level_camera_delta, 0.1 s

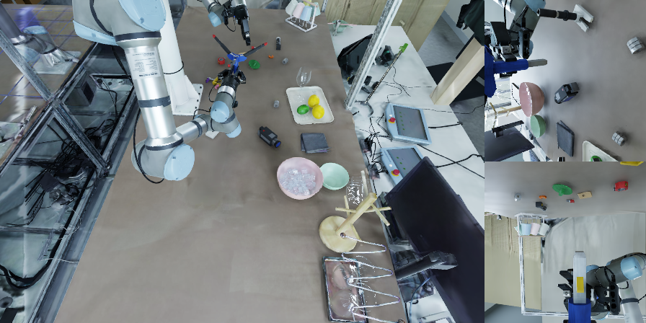R -32 714 1046, 20 0 98, -98 -4 20, 20. L 30 705 1266, 24 57 -79, -3 82 58, 28. Camera 1009, 0 82 58, 100 0 0

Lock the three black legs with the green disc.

R562515464501504497480 L526563576533476527499
